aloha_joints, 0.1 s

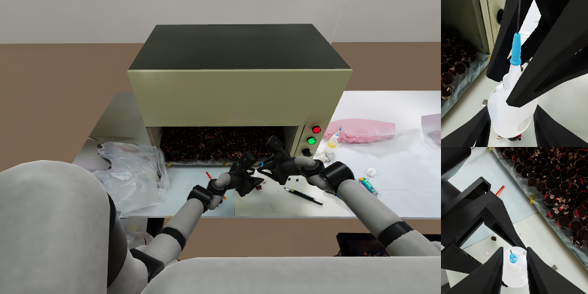R joints 3 33 -17 -106 2 21 -43, 529 -81 132, 41 71 -58, 86 -50 0, 22. L joints 2 7 -22 -75 -9 -7 -41, 528 -73 87, 39 -85 -34, -91 -42 0, 40. Torso joints 720. Base. Camera 66 57 717, 69 0 -72, 0 -100 -1
[0.031, 0.129, -0.388, -1.303, -0.157, -0.119, -0.721, 0.44, 0.048, 0.581, -0.293, -1.847, 0.037, 0.360, -0.757, 0.24, 0.720, 0.000, 0.000, 0.000]

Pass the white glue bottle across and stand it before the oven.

[0.031, 0.123, -0.383, -1.293, -0.162, -0.123, -0.715, 0.38, 0.046, 0.580, -0.298, -1.841, 0.035, 0.355, -0.765, 0.18, 0.720, 0.000, 0.000, 0.001]
